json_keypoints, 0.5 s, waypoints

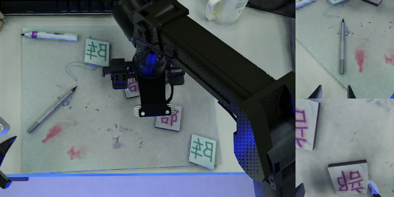R 358 -77 48, 2 0 -100, -10 100 0, 67. L 237 183 70, 59 -54 -60, -67 -74 1, 27. Camera -2 -1 874, 37 -9 -93, -1 -100 9
{"right": {"points": [355.8, -76.3, 167.9, 362.1, -119.7, 48.1, 353.6, -33.4, 47.7]}, "left": {"points": [165.8, 248.0, 141.5, 221.4, 165.7, 70.1, 252.9, 200.8, 69.7]}}

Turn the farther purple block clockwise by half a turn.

{"right": {"points": [372.3, -59.0, 162.2, 381.8, -101.6, 42.3, 359.6, -17.6, 42.2]}, "left": {"points": [165.8, 247.9, 141.5, 221.4, 165.6, 70.1, 252.8, 200.6, 69.7]}}
